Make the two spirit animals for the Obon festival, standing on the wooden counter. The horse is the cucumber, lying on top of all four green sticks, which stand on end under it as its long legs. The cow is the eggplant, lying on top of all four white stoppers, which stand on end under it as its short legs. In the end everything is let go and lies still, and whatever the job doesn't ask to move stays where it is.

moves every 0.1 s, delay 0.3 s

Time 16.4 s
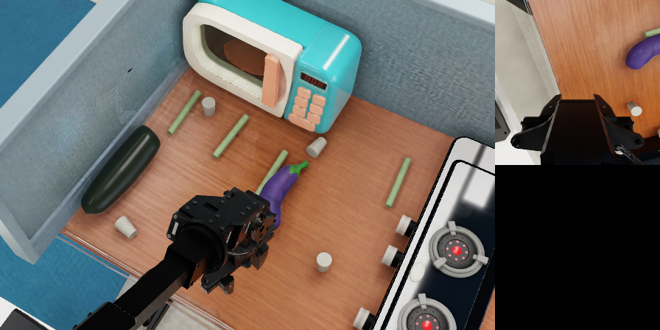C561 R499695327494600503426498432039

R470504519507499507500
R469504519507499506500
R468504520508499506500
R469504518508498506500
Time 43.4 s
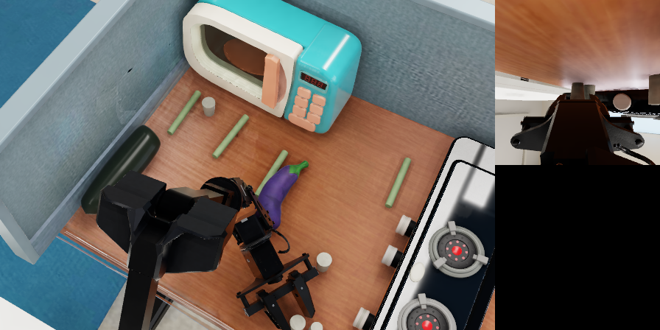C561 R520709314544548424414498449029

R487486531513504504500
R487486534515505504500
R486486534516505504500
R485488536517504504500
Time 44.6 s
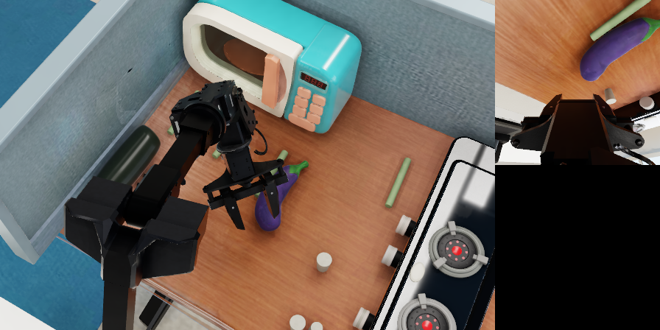C561 R507700347523585453406507468038

R481499535516504505500
R481499535516504505500
R481498535516504505500
R480498534516504505500
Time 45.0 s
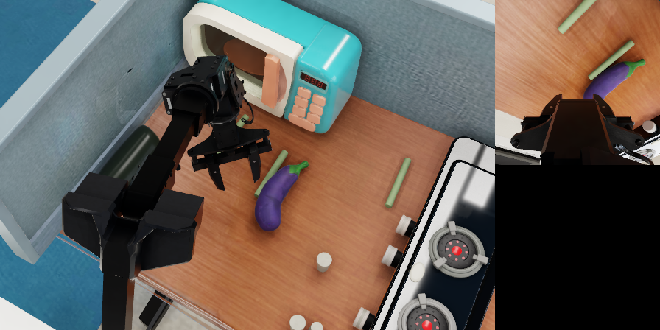C561 R501701359515594470403508476038

R480499534516505505500
R480499534516504505500
R484500533515504505500
R488500529513503504500
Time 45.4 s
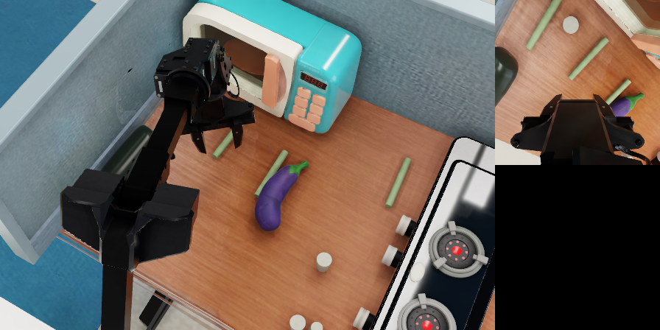C561 R494701375506600495401506488038

R492500520509502503500
R497502515507502503500
R501503514507502502500
R503503512506502502500
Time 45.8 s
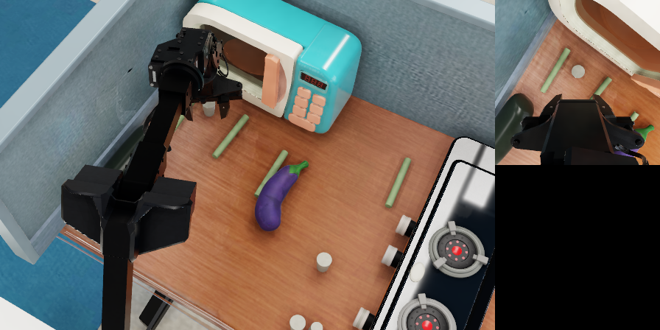C561 R490701387501599515400502495038

R501502509504502502500
R502502507503502501500
R502503505503501501500
R501505504503501501500
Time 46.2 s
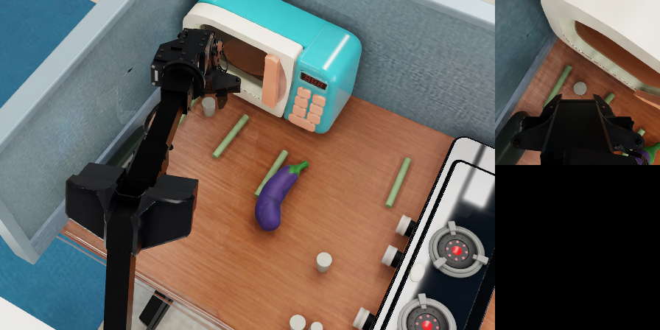C561 R489703392499597523400500497038

R501504503
R500504502
R499505503
R499503502
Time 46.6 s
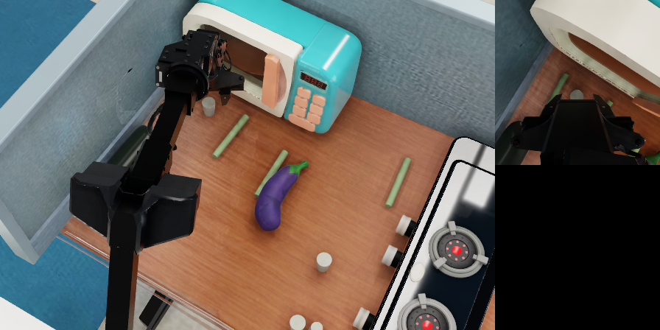C561 R490704394499596527400500499038

hold
R499498502
R499498502
R499498502
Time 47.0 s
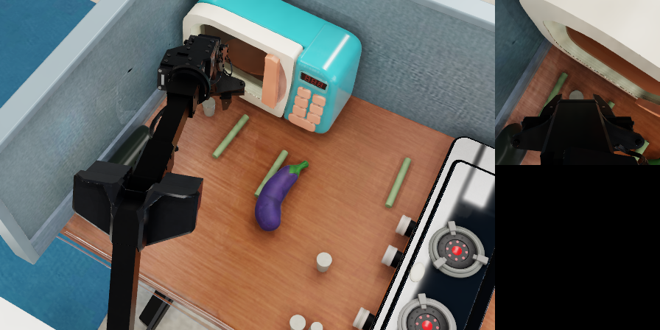C561 R491707394499597526400499499038

hold
hold
hold
hold
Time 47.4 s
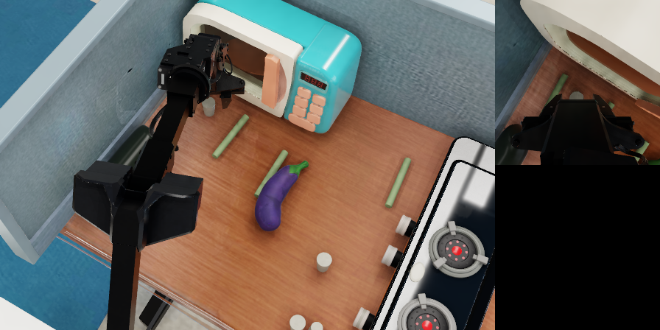C561 R491706395499596526400499499038

R499505498
R498509497499499501500
R499508496
R499509497
R499509498
R500508498
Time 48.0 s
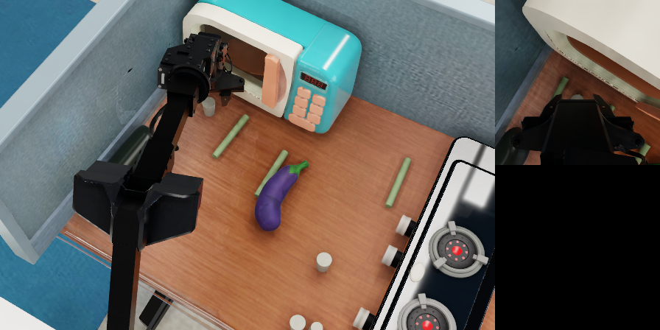C561 R490706396498596528400498499038

R500509498
R500510498499499500500
R500507498
R500504498499499500472
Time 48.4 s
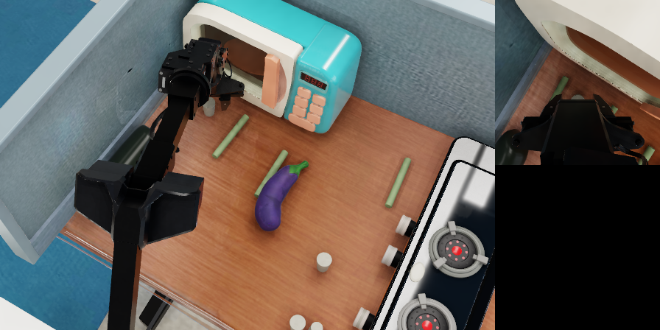C561 R490709396498596528400498499038

R500503498499499500472
R500502498499500500484
R500502498
R500502498
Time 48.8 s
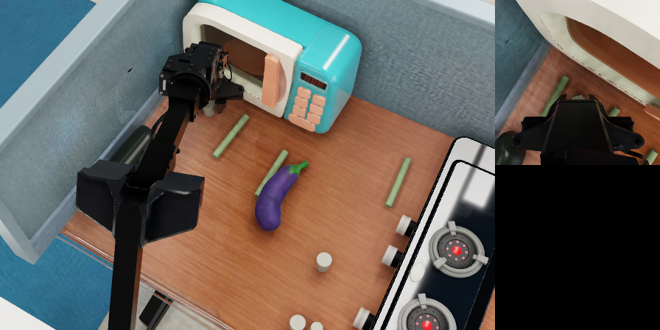C561 R490710395498596528400498498020

R500501499
R500502499
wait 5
R497490498500499500500
R494479498500498500500
R492467495501497500500
R491458493501496500500
R498456486502495499500
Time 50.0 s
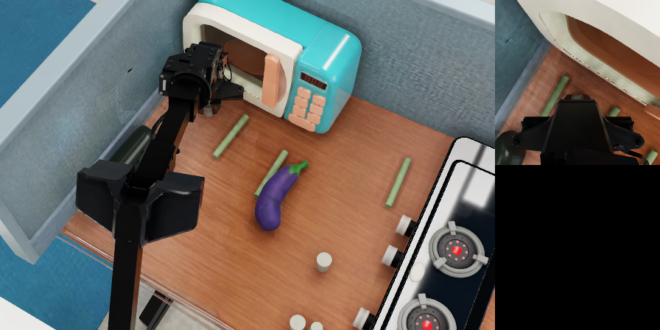C561 R490710395498596527400498498013

R505459480502495499500
R511470474502496500500
R517479472503496500500
R515487480
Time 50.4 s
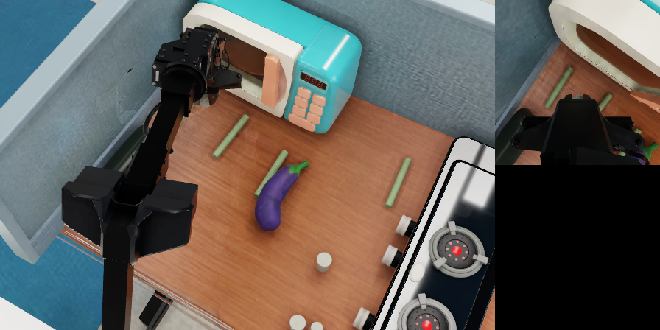C561 R489699392497596528400499494013

R516491481502499499500
R518493477502496499500
R519494474501497500500
R523494474502498500500
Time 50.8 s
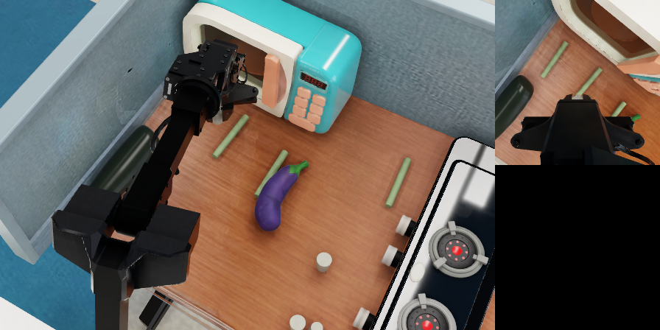C561 R494692379495596526401498488013

R522494473503498499500
R520494474502498499500
R520493474502498499500
R521495472501497500500
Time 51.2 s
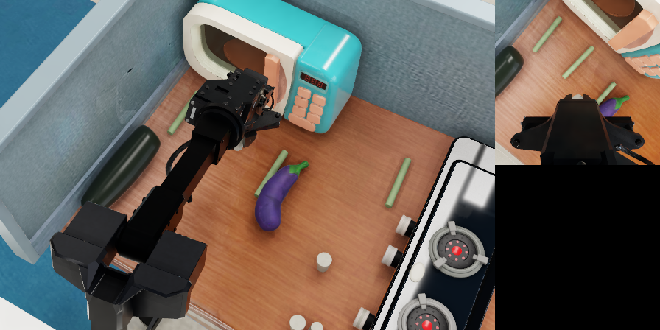C561 R502692369493596526402498481013

R520495473
R520497472501498500500
R520498471501496499500
R519498474
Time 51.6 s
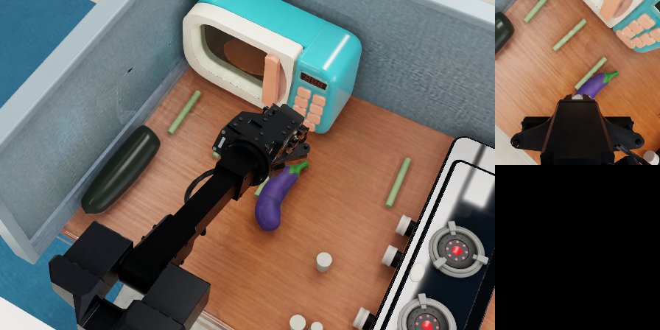C561 R510692357492596526403498477013

R519502475501499499500
R520505474502497499500
R518505475501498499500
R517509476501499499500
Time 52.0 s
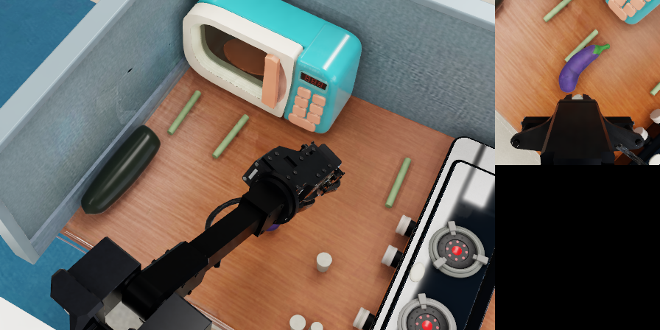C561 R517693346491596525404498472013

R516513476501498499500
R515515476500498500500
R509508486
R507508489
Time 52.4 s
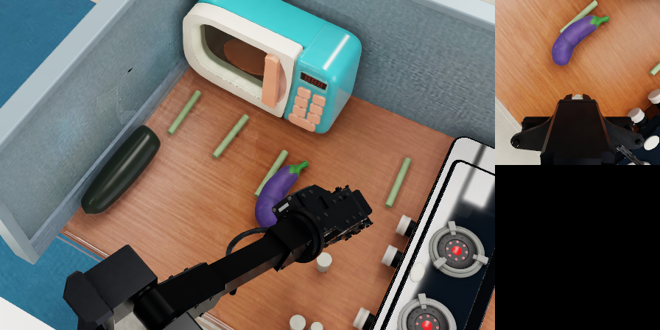C561 R524697336489596526406498467013

R508508489501498499500
R508509488
R507508490
R504503496500499499500
